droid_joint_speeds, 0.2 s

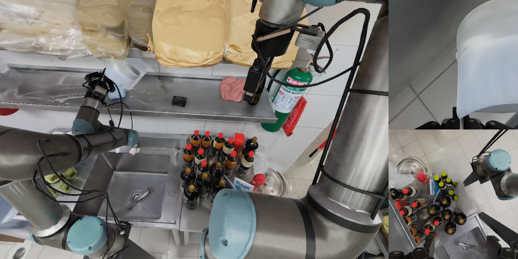R joints 87 -92 35 -33 -90 -67, 302 -191 1380, 0 0 -100, -90 44 0, 70. L joints 85 -78 122 -239 -84 -135, 613 406 1202, 97 1 26, 18 -72 -67, 6. Camera -95 -60 1669, 65 3 -76, 9 -100 3

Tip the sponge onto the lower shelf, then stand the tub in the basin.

[0.00, 0.00, 0.00, 0.00, 0.00, 0.00, 0.20, 0.02, -0.63, 0.15, 0.80, -0.31, 1.04, 1.00]
